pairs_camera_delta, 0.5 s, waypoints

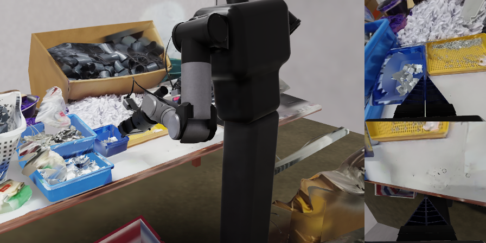R 24 16 1828, -19 96 22, 69 -2 72, 0. L -234 58 1797, -56 35 75, 77 -12 63, 4. Camera 816, 0 -92 -38

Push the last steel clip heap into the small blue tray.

R: position x=+0 y=+0 z=+0 rotation rx=+0.1 ry=+0.0 rz=+0.1 | L: position x=-41 y=+3 z=+50 rotation rx=-0.2 ry=-0.1 rz=+0.2 grip=-4
